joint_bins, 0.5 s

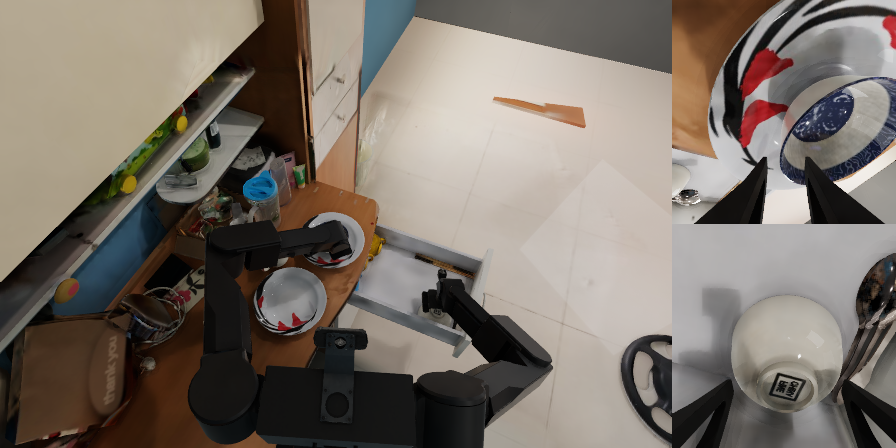R joints -35 42 61 -76 -67 -28 68, 418 -318 -95, -1 2 -100, 0 -100 -2, 85. L joints 79 -16 -104 76 -113 -3 61, 541 33 76, 32 -3 -95, 86 42 28, 29. Camera -141 -5 1199, 57 4 -82, 7 -100 0

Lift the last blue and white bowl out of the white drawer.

128 128 128 128 128 128 128 219 135 126 126 137 132 124 131 77
